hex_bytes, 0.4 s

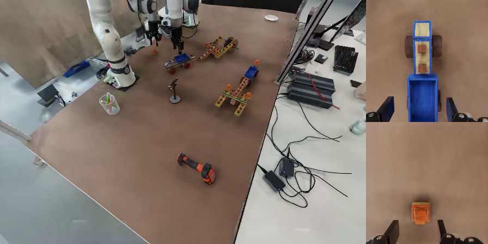R -256 691 1280, -8 98 -19, 94 1 -34, 53. L -49 610 1038, 1 100 2, -51 -2 86, 69. Camera 765, -1 83 56, 100 2 0

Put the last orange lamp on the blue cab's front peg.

7FC7FE80380080080064F8027FD7FC8008008003A3
